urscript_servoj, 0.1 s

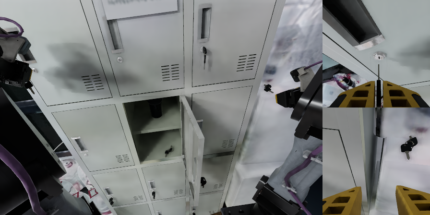R joints -58 83 56 -17 -55 -43, 304 -456 412, 91 10 -40, 14 -99 7, 32. L joints 42 76 92 -42 27 42, 330 423 611, 90 19 -39, -1 -89 -45, 4. Camera -140 22 727, 83 -2 -56, -9 -99 -10
servoj([-1.0061, 1.4522, 0.9722, -0.2990, -0.9621, -0.7585]) # right
rq_move(168) # right
servoj([0.7292, 1.3247, 1.5998, -0.7286, 0.4795, 0.7321]) # left
rq_move(245) # left

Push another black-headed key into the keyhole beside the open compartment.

servoj([-1.0254, 1.4972, 1.0515, -0.3452, -0.9156, -0.7253]) # right
rq_move(169) # right
rq_move(255) # left
